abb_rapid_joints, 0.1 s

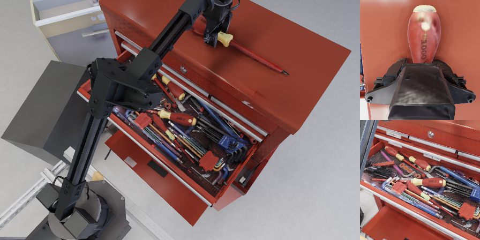R joints -1 45 -58 2 98 -94, 468 -3 319, 12 3 -99, 99 5 12, 38. Camera 88 -185 698, 36 27 -89, 60 -80 0
MoveAbsJ [-0.7,44.6,-58.4,1.9,98.1,-93.7], vmax, fine, tool0;
g_MoveTo 37.7;

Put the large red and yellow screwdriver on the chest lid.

MoveAbsJ [-0.7,43.1,-56.3,2.2,96.5,-94.2], vmax, fine, tool0;
g_MoveTo 38.4;
